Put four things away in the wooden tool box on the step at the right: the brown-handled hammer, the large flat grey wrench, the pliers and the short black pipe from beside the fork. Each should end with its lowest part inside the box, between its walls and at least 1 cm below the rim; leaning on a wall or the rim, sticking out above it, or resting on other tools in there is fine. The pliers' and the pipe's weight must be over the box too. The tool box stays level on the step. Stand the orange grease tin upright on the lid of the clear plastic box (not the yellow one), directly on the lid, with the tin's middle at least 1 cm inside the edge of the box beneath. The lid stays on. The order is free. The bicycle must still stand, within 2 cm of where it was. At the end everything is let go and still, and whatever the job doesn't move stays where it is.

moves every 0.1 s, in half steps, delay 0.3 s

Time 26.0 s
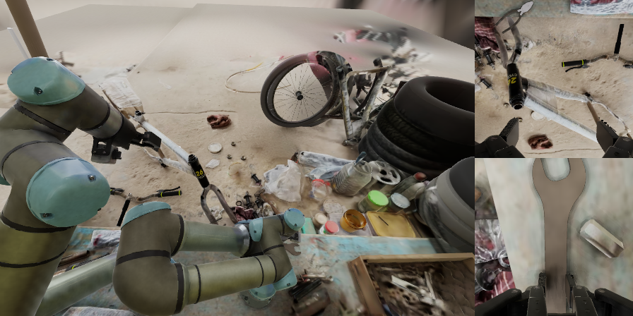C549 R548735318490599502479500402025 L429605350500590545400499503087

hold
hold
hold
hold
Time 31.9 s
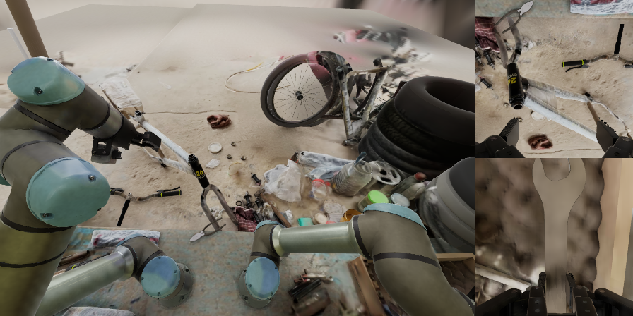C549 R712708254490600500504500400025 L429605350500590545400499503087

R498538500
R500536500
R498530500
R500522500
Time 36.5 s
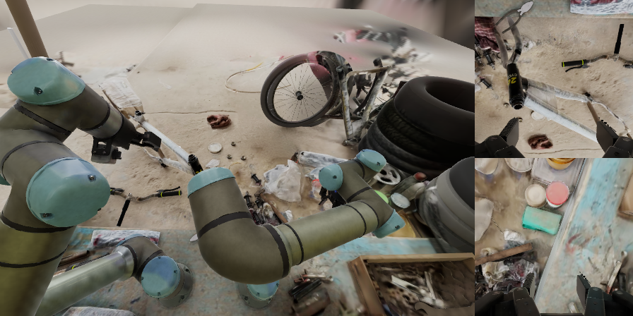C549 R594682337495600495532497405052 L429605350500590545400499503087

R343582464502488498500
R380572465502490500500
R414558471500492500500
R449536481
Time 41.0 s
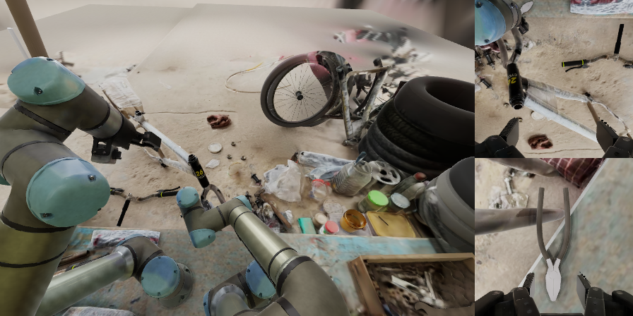C549 R461720326500600500554500416052 L429605350500590545400499503087

R502534500
R500534500
R502536500
R502534500498502500500
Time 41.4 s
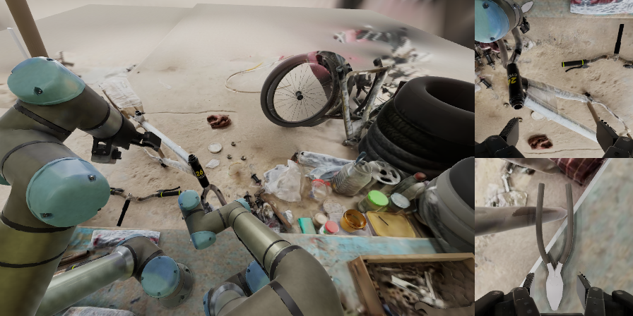C549 R461725327500600500554500416052 L429605350500590545400499503087

R502532500
R500530500
R500528498
R500518498
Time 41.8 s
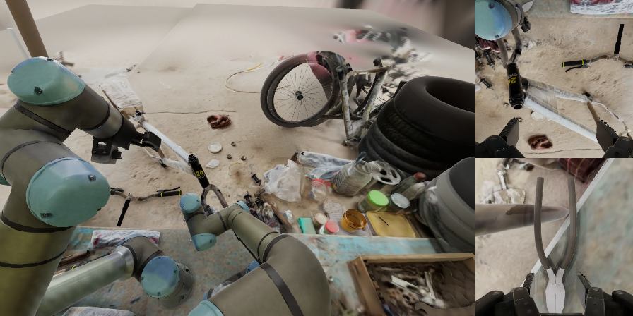C549 R462731327500600500554500416052 L429605350500590545400499503087

R500508498500500500460
R500502500500500500460
R500502498500500500460
R502502498500500500466
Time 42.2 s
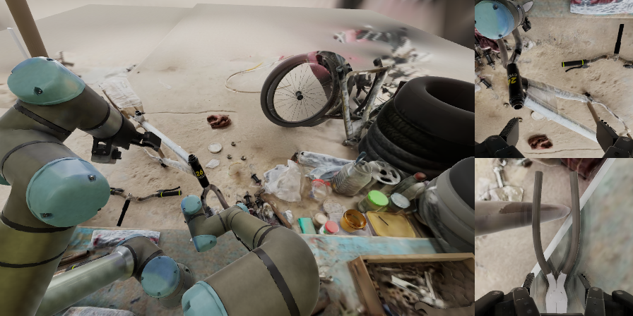C549 R462735327500600500553500415052 L429605350500590545400499503087

R500500498500500500473
R500500498500500500473
R500500498500500500473
hold
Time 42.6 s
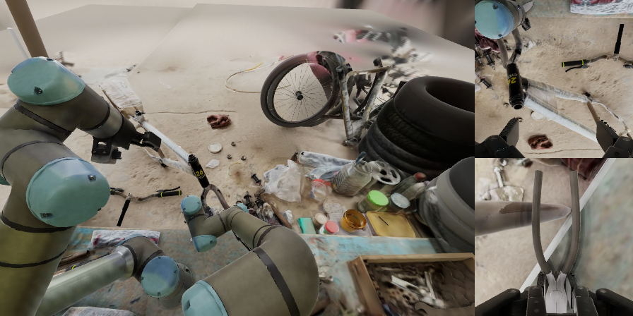C549 R461735327500600500553500415027 L429605350500590545400499503087

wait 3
R504490500
R508478500
R512468499
R510466501
R510468503
R510468503
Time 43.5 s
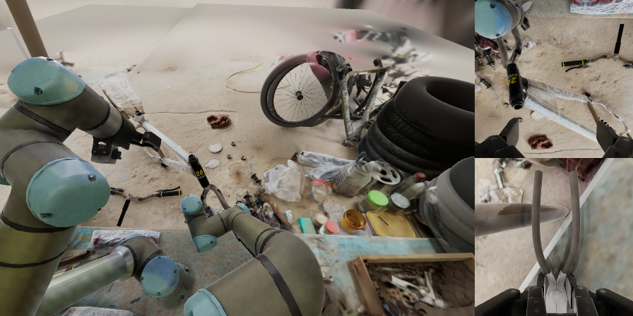C549 R462733327500600500553500415027 L429605350500590545400499503087

R508476504
R504486502
R500496502
hold
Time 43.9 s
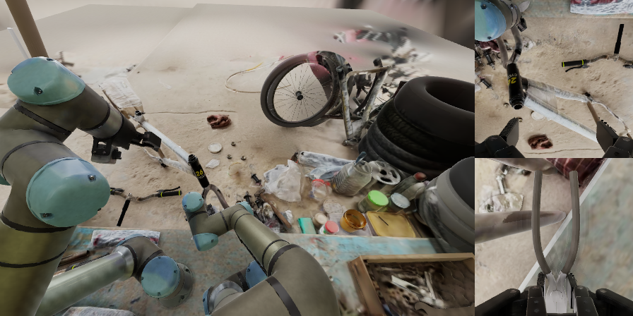C549 R464728327500600500553500415027 L429605350500590545400499503087

hold
R508496504
R533490512
R565484520
R598480522
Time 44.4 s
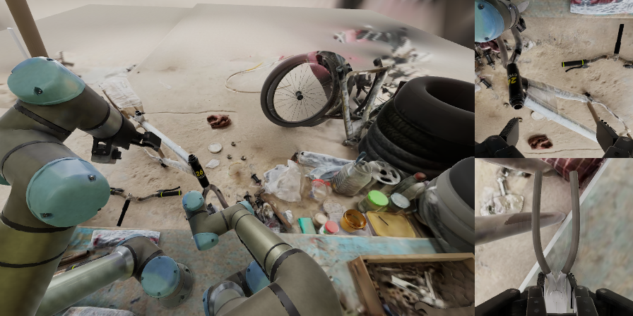C549 R465727327500600500553500415027 L429605350500590545400499503087

R619478517500502500490
R631480506
R632486494500504500490
R623494482
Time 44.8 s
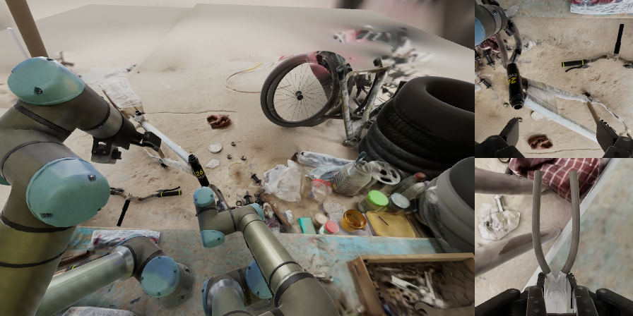C549 R474724330500600500553500415027 L429605350500590545400499503087

R609502473
R590508470500502500490
R570512472
R551512477
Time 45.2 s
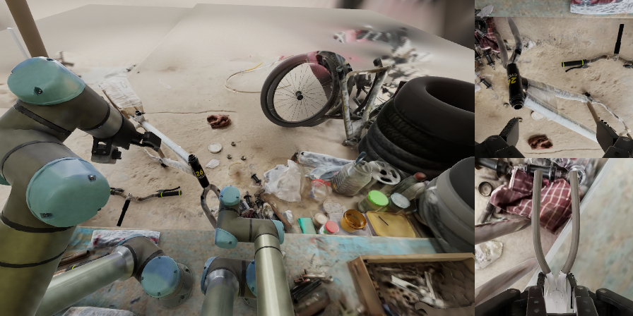C549 R500721329500600500552500414027 L429605350500590545400499503087

R529508484
R512504493
hold
hold
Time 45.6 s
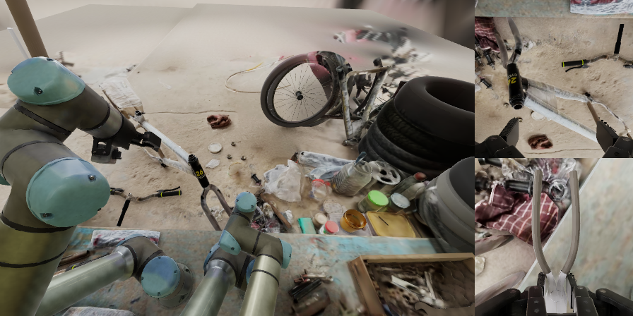C549 R512723324501600500551500414027 L429605350500590545400499503087

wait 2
R504498504500504500490
R521486515500514500490
R546470533500526500490
R575454553500540500490
R604444564500552502490
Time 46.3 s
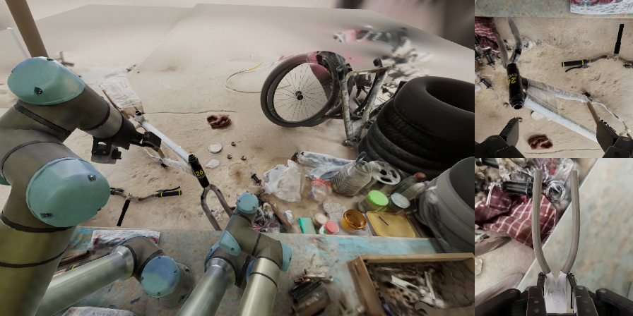C549 R514723324500600500550500413027 L429605350500590545400499503087

R637436570500564500490
R670432566500572500490
R704434554500580500490
R734436532500586500490
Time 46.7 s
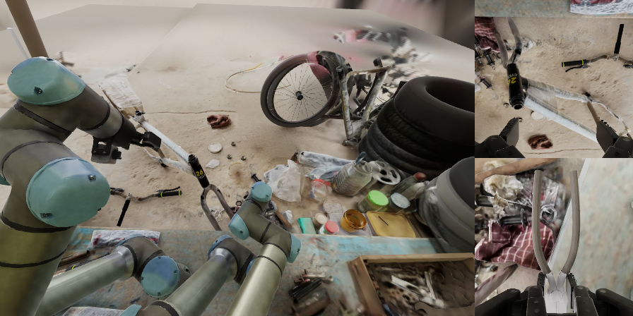C549 R528715333500600500526500403027 L429605350500590545400499503087

R759444504500590500490
R775454469500590500490
R786466428500592500490
R782478391500592500490
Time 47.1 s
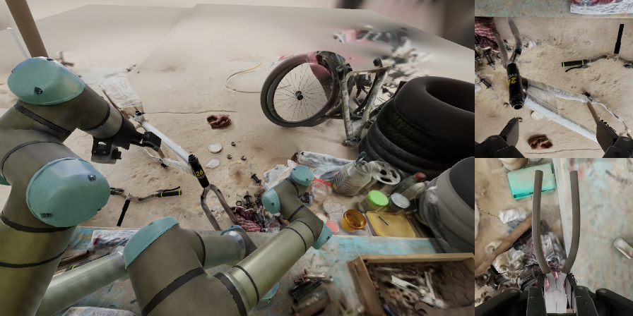C549 R559704342500600500483500402027 L429605350500590545400499503087

R766490355500590500490
R742502327500584500490
R713512307500578500490
R678518301500570500490
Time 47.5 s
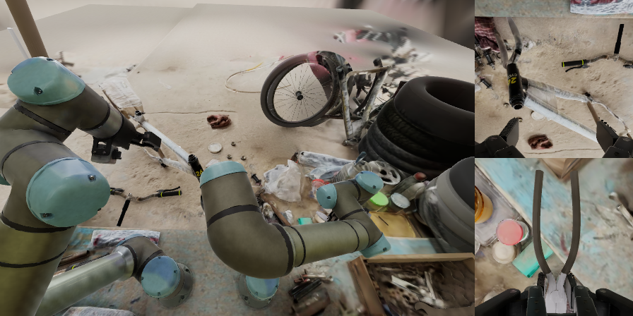C549 R609698332500600500432500427027 L429605350500590545400499503087

R641522309500562500490
R604522333500550500490
R572518369500538500490
R541512417500522500490
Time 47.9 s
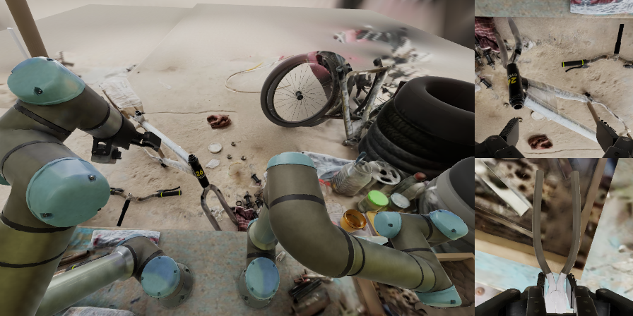C549 R653699295500600500404500473027 L429605350500590545400499503087

R518504463500510500490
R505502492
hold
hold
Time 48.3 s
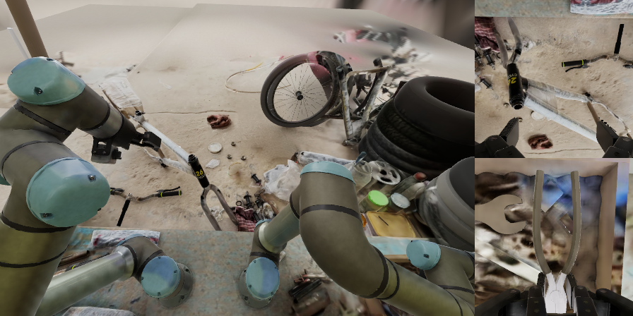C549 R665703273500600500400500495027 L429605350500590545400499503087

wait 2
R500510500
R500522500
R500534500
R500536500
R498532500
R498532500
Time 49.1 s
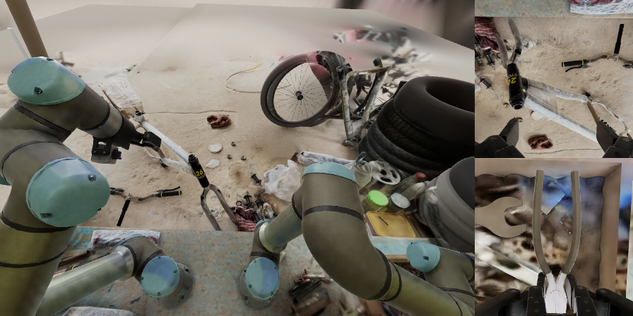C549 R665705273500600500400500496027 L429605350500590545400499503087

R498532500
R498536500
R498534500
R498532500
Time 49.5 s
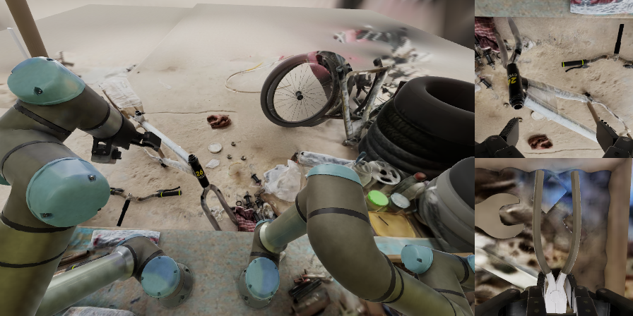C549 R665710273500600500400500496027 L429605350500590545400499503087

R498526500
R498520500
R498512500500500500518
R498506500500500500518
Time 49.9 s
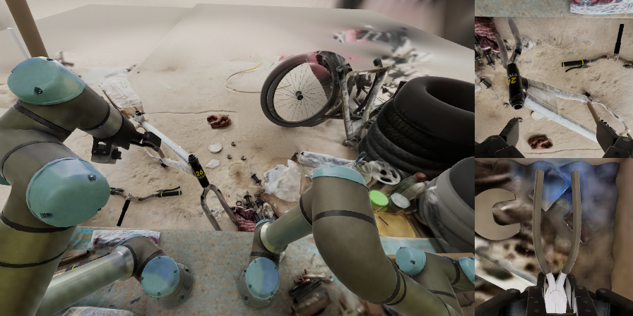C549 R665716273500600500400500496027 L429605350500590545400499503087

R498502500500500500518
R498502500500500502511
hold
hold
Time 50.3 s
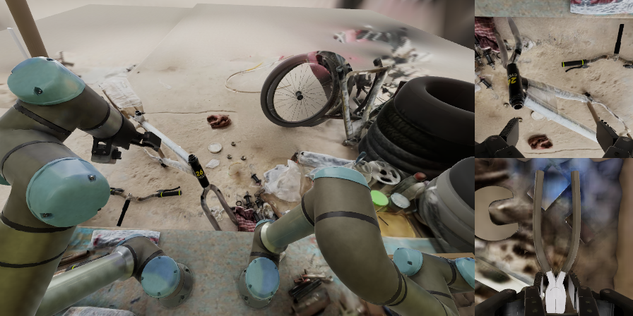C549 R665718273500600500400500496039 L429605350500590545400499503087

R500488500
R500476500
R500466500500500500492
R500464500500500498492
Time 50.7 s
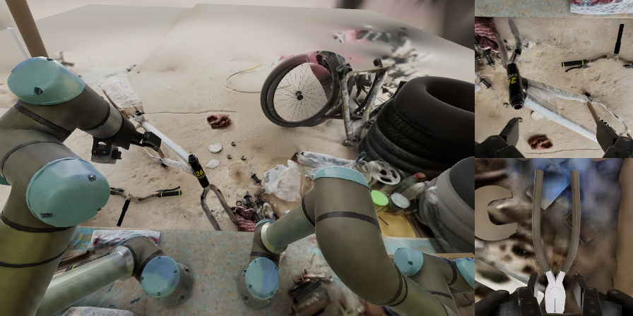C549 R665718273500600500400500496045 L429605350500590545400499503087

R500464500500500498492
R500462500
R500462500
R500462500
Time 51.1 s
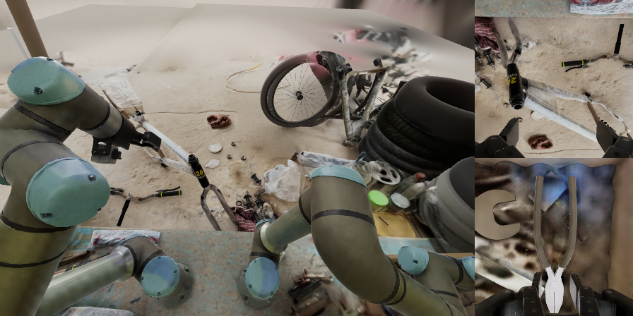C549 R665713273500600500400500496036 L429605350500590545400499503087

R500464500
R500466500
R500478500
R500488500
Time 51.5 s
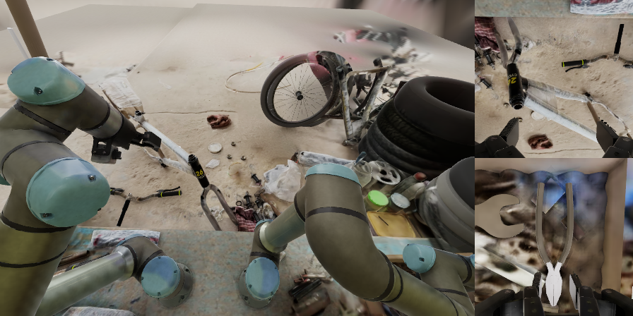C549 R665707273500600500400500496036 L429605350500590545400499503087

hold
hold
hold
hold
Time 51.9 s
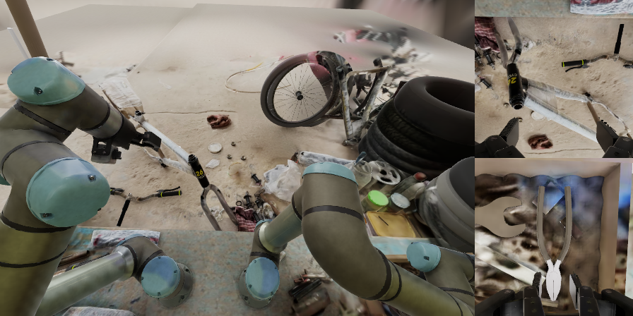C549 R665704273500600500400500496036 L429605350500590545400499503087

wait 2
R493500520
R470500574498498502500
R435502646498494504500
R390506703496490506500
R352508728494490506500
R319512723492490506500
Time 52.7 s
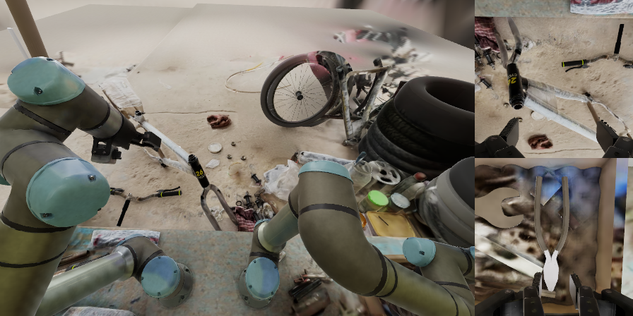C549 R662703280500600500400500495036 L429605350500590545400499503087

R306514694492490506500
R311516654492490504500
R340514608494492502500
R394510563496496500500
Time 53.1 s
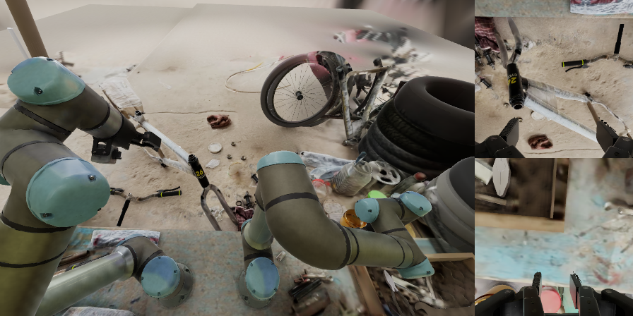C549 R636705319496600497401496489036 L429605350500590545400499503087

R449506525
R486504507
hold
hold
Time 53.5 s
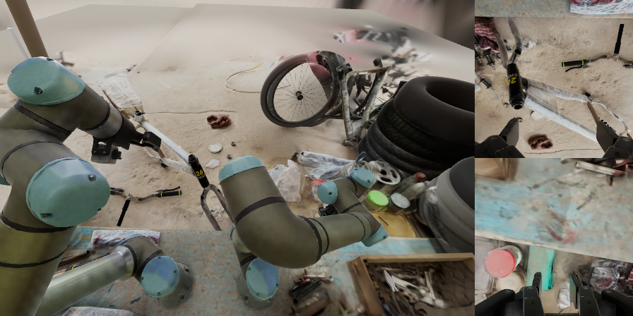C549 R610706338495600493401494485036 L429605350500590545400499503087

hold
R497506510498498502500
R490520539496492502500
R481540581496486502500
R462564625494480500500
R437584656494474500500
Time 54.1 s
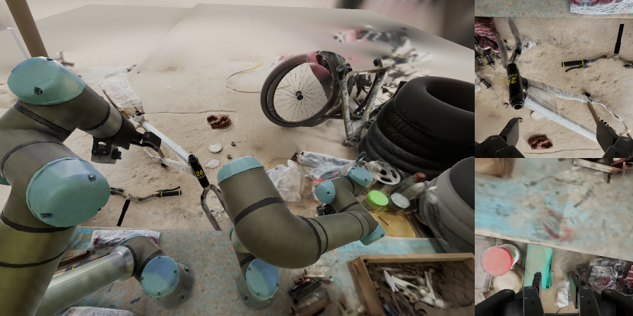C549 R609707338495600493401494485036 L429605350500590545400499503087

R407602676490470501500
R379616682490468499500
R350628675490468499500
R331632655492468496500
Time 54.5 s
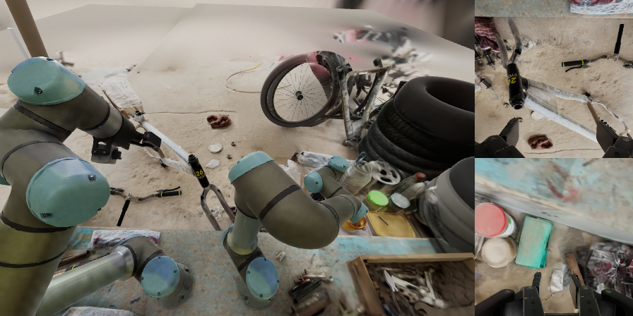C549 R601719362495599488404492472036 L429605350500590545400499503087

R325628627492470496500
R335614594494474496500
R366592564496480496500
R412560535498488498500
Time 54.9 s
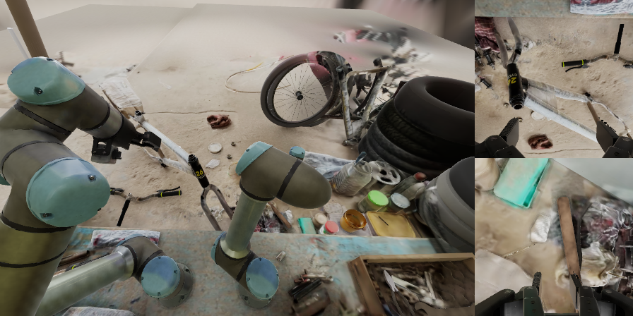C549 R574741392499598482412491454036 L429605350500590545400499503087

R461526516
R490508505
hold
hold
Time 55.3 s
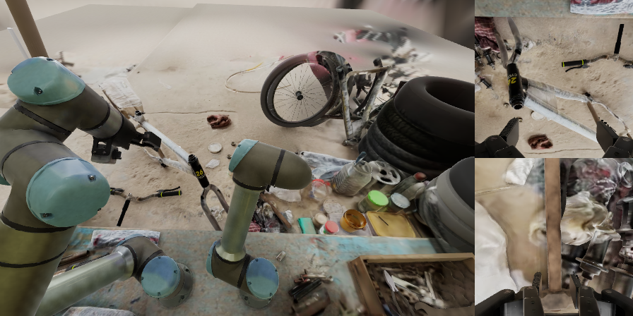C549 R552756403504598480417491444036 L429605350500590545400499503087

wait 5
R502510498504500502500
R504522496508500505500
R506532494510500507500
R508534494511500509500
R508530494508500507500
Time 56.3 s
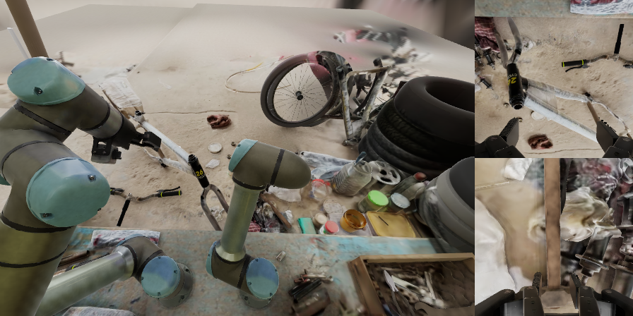C549 R552758403503598481418492444036 L429605350500590545400499503087

R506530494506500506500
R502532494
R500534494
R500534492
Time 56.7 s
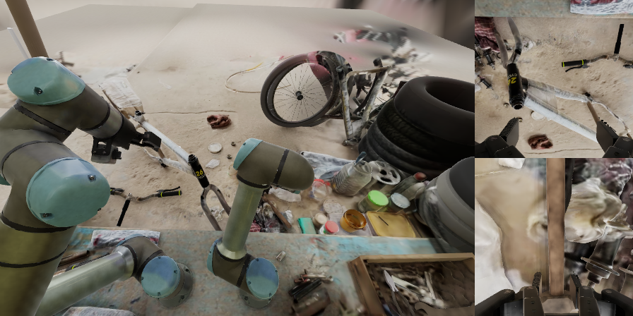C549 R553763403498599487418491443036 L429605350500590545400499503087

R500530494
R500520494498500500464
R502508498498500500464
R502500498500500500465
